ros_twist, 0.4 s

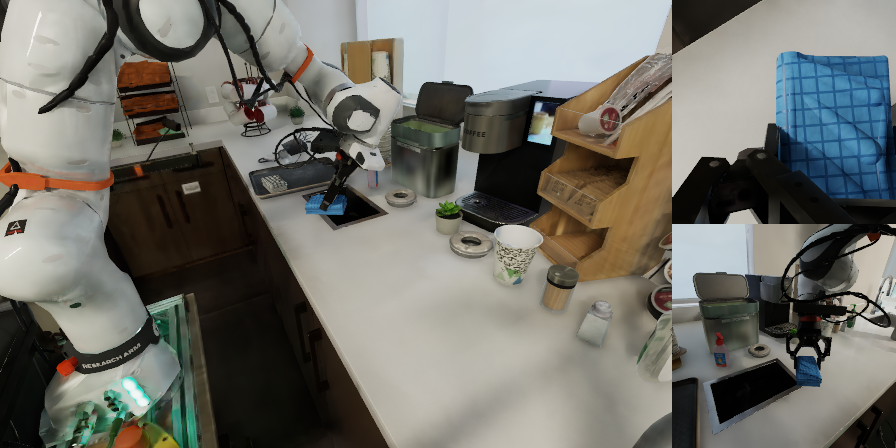R 504 226 87, -42 32 -85, 61 79 0, 68. Camera 202 -547 484, 34 80 -49, 90 -43 -9

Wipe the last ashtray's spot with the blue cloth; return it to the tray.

twist: {linear: {x: 0.023, y: 0.145, z: 0.000}, angular: {x: 0.00, y: 0.00, z: -0.45}}
gripper: {position: 0.028}
